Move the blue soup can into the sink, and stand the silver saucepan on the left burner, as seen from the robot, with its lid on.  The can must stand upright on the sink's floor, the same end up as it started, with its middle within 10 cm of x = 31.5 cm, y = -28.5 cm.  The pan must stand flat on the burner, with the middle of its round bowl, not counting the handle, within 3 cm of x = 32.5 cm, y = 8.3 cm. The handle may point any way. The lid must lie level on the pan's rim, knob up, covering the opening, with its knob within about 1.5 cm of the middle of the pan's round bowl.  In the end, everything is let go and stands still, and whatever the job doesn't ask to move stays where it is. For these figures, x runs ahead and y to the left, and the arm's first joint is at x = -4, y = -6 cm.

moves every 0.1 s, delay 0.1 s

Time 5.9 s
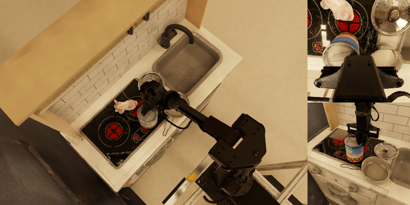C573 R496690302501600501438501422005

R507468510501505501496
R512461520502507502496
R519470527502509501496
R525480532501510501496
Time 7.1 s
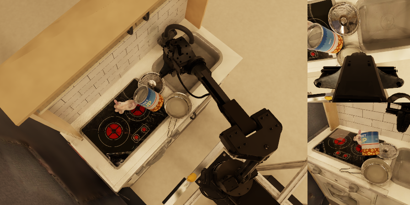C573 R511672324499600503421501439000

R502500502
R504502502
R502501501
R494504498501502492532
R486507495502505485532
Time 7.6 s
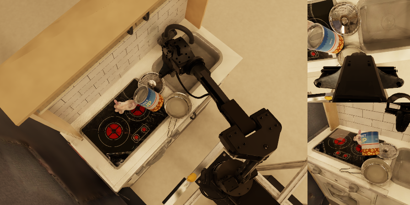C573 R512672325503600505419505441009

R474509491502503482523
R466511487501501481505
R463511486501501482500
R467510487501501484500
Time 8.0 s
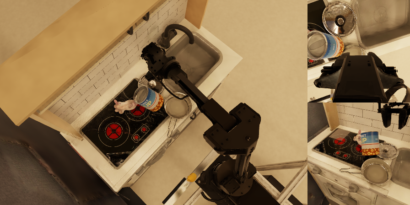C573 R502674321528596507419527449032

R476509490501500488500
R481509492501500490500
R484507493501501490500
R485508494500501491500
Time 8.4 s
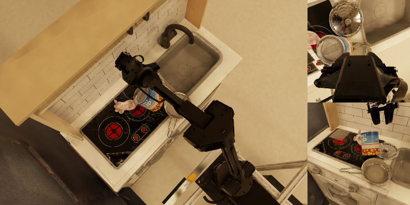C573 R494675318542590508422541452032

R488508495500501493500
R491508496500501493500
R493507497500501493500
R493507498500501494500
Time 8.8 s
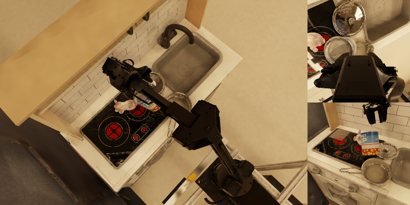C573 R490677317550586508425548454032

R494507498501501494500
R494507497501501494500
R496506498500500495500
R498504499499500497500
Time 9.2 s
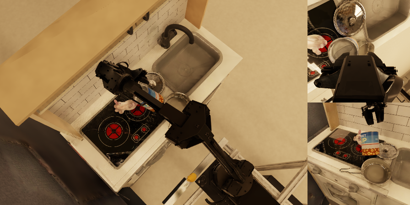C573 R488678316555583508427553456032

R500502499
hold
R501502500
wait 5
R505505500
R508508500
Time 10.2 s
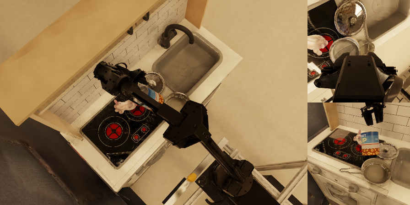C573 R488679316557582507428554456032

R509507500
R507505501
R507504501
R507502502
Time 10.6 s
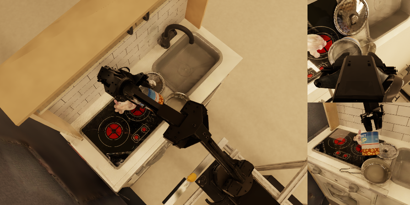C573 R490684315559581507430555454032

R507501502
R505501503
R506502503
R504500502501500501468
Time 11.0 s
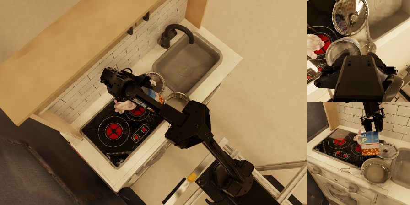C573 R492685315559581507430555454032

R503499502501500501468
R502498503501500501482
R502499502
R502500502
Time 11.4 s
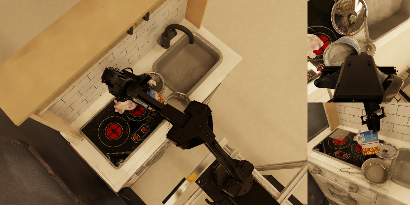C573 R492684315558581508430554454005

R502500502
R501499502
R501500502
hold
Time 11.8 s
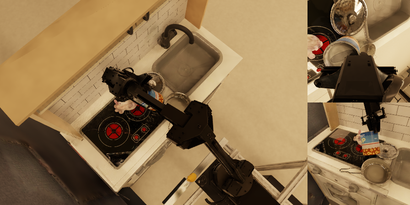C573 R492684315558581508429554455005

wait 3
R500491500501500501496
R501483500501500502496
R507477506502500509496
R514473512503501515496
R524478518504502518496
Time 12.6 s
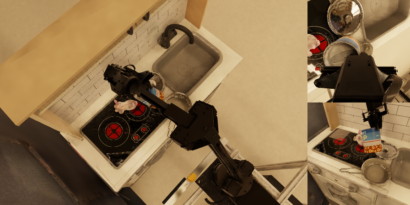C573 R494680317553584510426551456005

R529484521504502519496
R533491522503502519496
R534495523503502519496
R524496515502502512496
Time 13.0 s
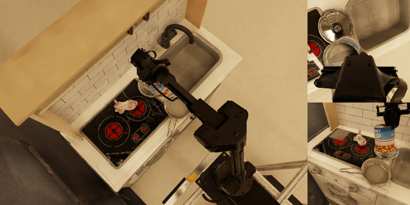C573 R503676325529595514416532457005

R524500516502503511496
R525505518502501515496
R521504513501501511496
R525505515502503512496
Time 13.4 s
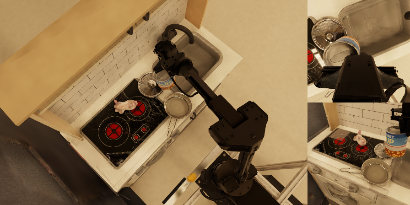C573 R514678332512598516411518459005

R525510518503501515496
R522509513502502511496
R524513514501503507496
R522520515501502506496
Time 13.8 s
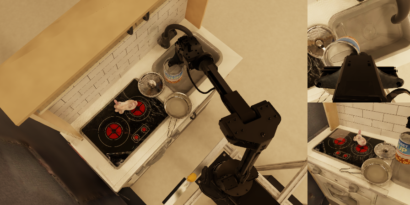C573 R520681338497598520409506458005

R518518511500502504496
R516524507498502502496
R512531506
R507535504
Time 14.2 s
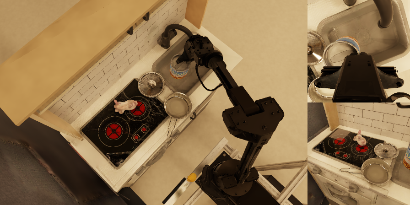C573 R526687343493597523409503459005

R504531500
R501521498
R499516498
R499516499
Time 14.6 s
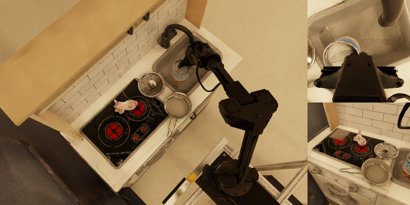C573 R527698343493597522409502460005

R499515499
R498510499
R499508499
R499508500
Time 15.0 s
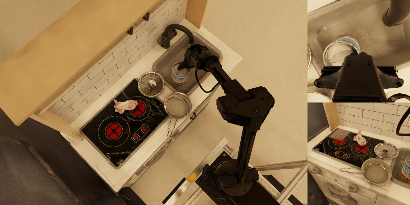C573 R527702343493597521409502460005

R499509499
R499509498
R499508498
R499508499
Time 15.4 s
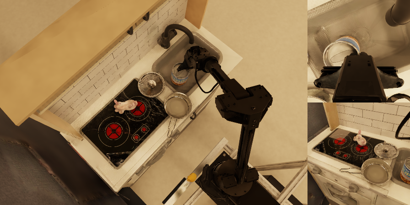C573 R527705343493597521409502460005

R499506499
R498504499499500501528
R498501499500500501528
R499501500500500501520
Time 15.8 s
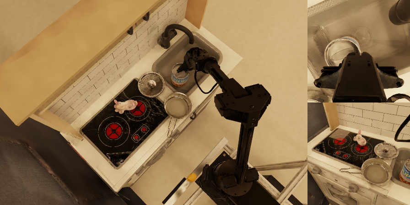C573 R527706343493597521409502460028

hold
hold
hold
hold
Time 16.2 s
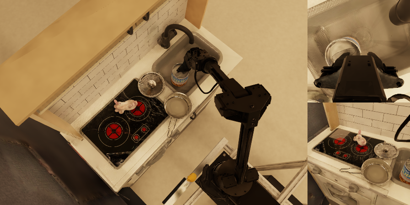C573 R527706343492597521409501460031

hold
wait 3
R499488496499498499500
R499475492498497499500
R498474481497495498500
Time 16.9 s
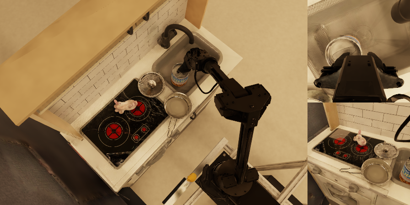C573 R527706342492598518409501459031

R496476473497493497500
R496483474497493497500
R494486473497493497500
R495489469496493497500
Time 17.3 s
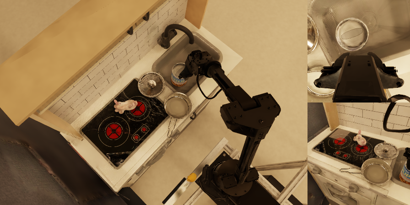C573 R528699333494599512411500455031

R496492475497494498500
R495493479499494498500
R496496479498494497500
R496496481498494498500
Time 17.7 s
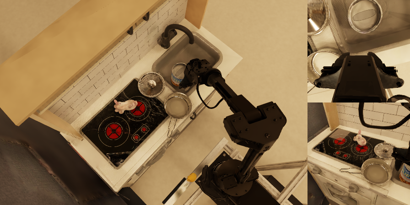C573 R527697322497600506414500448031

R496496485499496498500
R498499488499496498500
R498500489499496498500
R498501490498497498500
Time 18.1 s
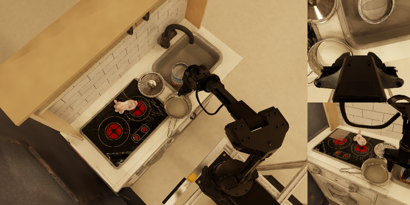C573 R526697318498600504416500445031

R498501491499497499500
R499501492499497498500
R498500492499496498500
R498500494499497499500
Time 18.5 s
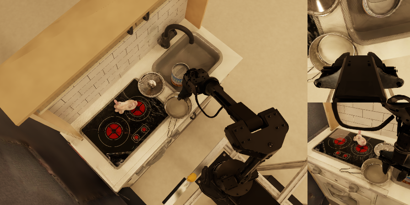C573 R526698314499600501418500443031

R499499496
R499499498
R500499498
R499499498
R499499498
hold
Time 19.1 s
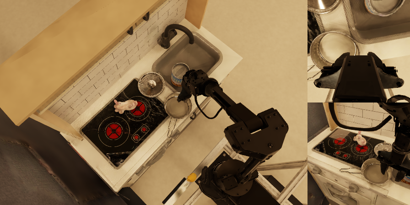C573 R526698314499600501418500442031

hold
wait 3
R500507500
R499514499
R500519499
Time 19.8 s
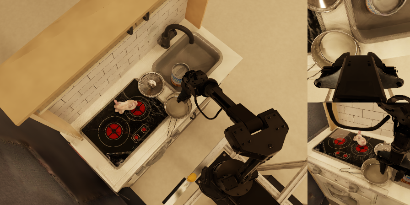C573 R526698313499600502419500442031

R500519499
R500515499
R500513498
R500512500
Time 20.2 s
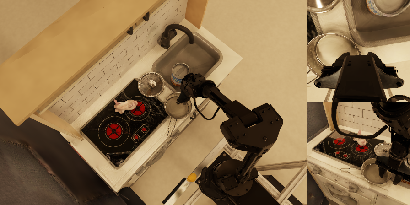C573 R526703313500600502419501441031

R500510499
R500509499
R500508500
R500506500500500500469
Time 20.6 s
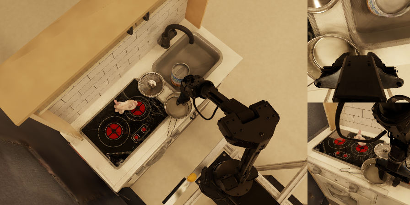C573 R526706313500600502419501441031

R500505499500500500469
R500503499500500500483
R500503499500500500494
R499503500500500500494
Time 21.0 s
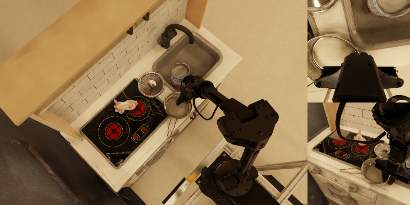C573 R526706313500600502419501441006

R500503500500501500495
R499499499
R500494500
R499495500
R500498500
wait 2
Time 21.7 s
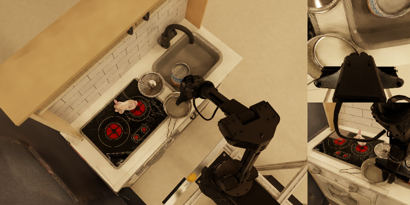C573 R525705313499600503420501441005

R499488500
R498477499
R484469496
R471465492
R464470490502498501496
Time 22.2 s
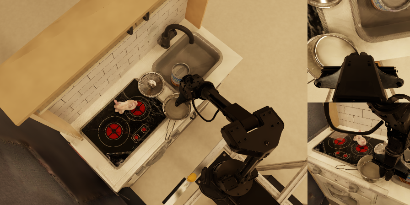C573 R523700310502600498419500442005

R462474491503497502496
R463478490502498501496
R474484494
R473485493502498502496
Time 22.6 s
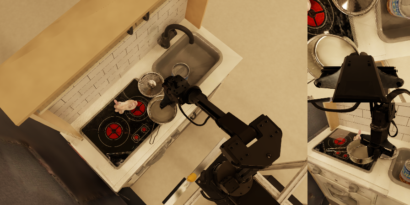C573 R511692306502600499419501441005

R469485490
R463483489
R472487491
R472492491
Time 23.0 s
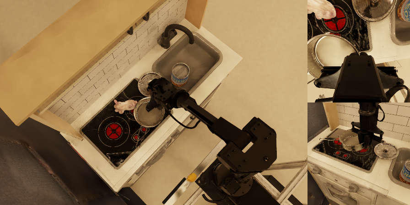C573 R500686302501600501420501440005

R468493489
R462492487
R474496489
R474501490
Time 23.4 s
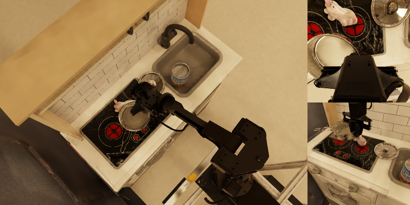C573 R489684298500600502420501440005

R469504489
R469505488
R471513487
R472520489
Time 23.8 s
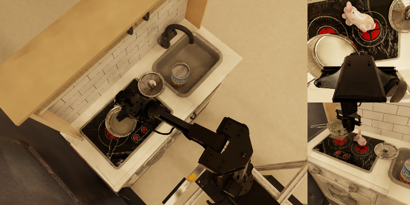C573 R480686294500600502420501441005

R480515492
R485518494
R488520497
R490515498
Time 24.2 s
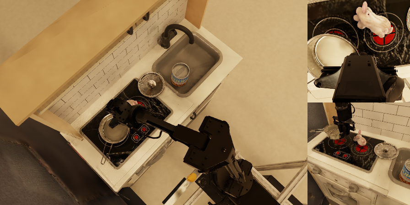C573 R473695291501600502420502440005

R494514498
R495512500
R495511500
R497507499
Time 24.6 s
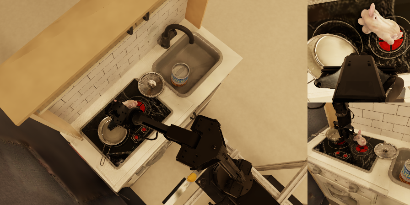C573 R472700291501600502421502439005

R497506499
R497506500
R497506500
R497506501
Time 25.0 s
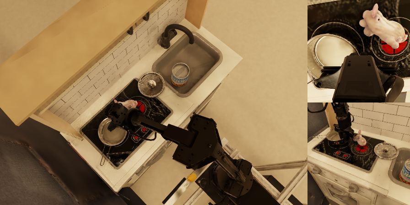C573 R472703291500600502421502439005

R497505500
R498506500
R498503500500501501528
R499501500500501500528
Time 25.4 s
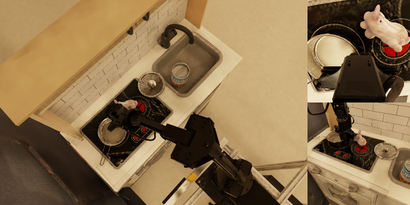C573 R471705291500600503421501439008

R499501500500501500520
hold
hold
hold
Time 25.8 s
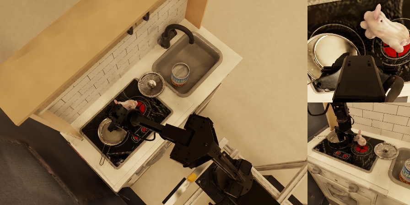C573 R471705291500600502420501440031

hold
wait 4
R500486500
R499472500
R506463510500500501508
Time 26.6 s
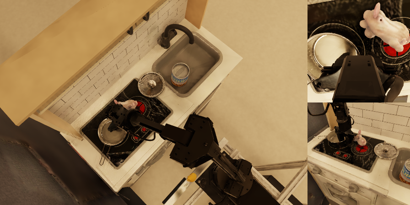C573 R472704290503600501420503440031

R510457522501500502508
R515468531501500502505
R519481537
R523489537
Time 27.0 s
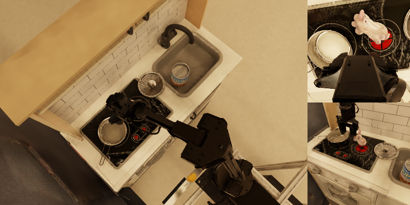C573 R475693296501600501421501439039

R523494538
R524498539
R522500534
R522503534
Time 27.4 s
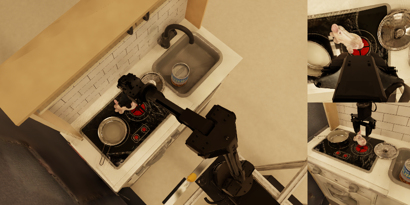C573 R481691309499600502420500439039

R522507533
R520506527
R518507524
R515507521
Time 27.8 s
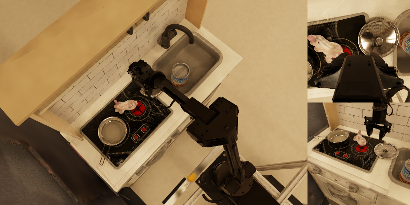C573 R487693319499600502420500440039

R513506519
R512505515
R510505513
R508505511
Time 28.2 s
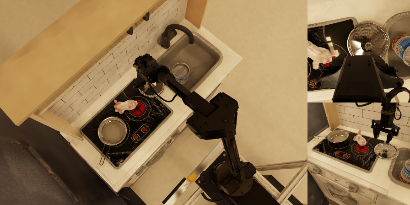C573 R491695324500600501420500441039

R507505509
R506505509
R506505509
R506504509
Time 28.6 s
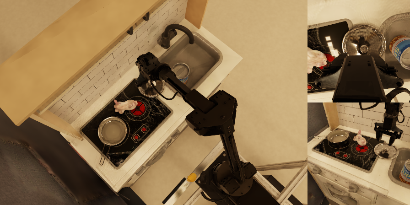C573 R492697326500600501420500441039

R505503508
R504501506
R503499505
R503499504
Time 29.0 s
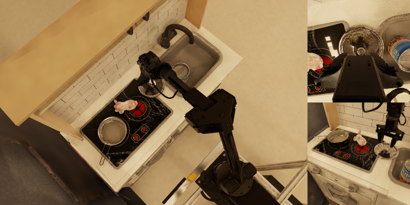C573 R493699327500600500419500441039

R503499504
R503499504
R502499503
R501499502
hold
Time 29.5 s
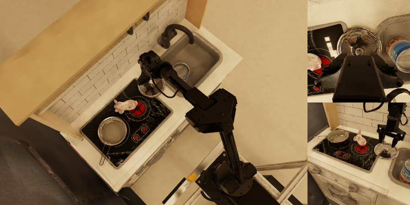C573 R494699328500600501420501441039

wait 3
R500506498
R499512496
R500515495
R501517494
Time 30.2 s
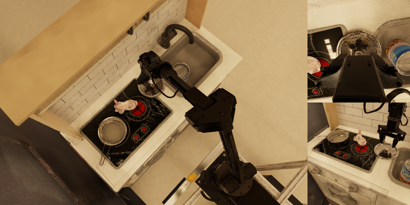C573 R493700329499600503420501440039

R501512495
R500511496
R500511497
R501509496
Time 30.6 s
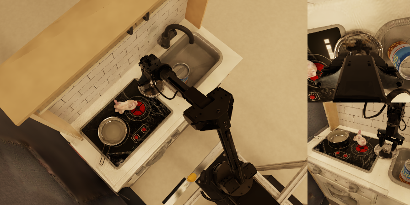C573 R494704329499600503420501440039

R501507496
R500507496
R500505496499501500461
R500504496499501500461
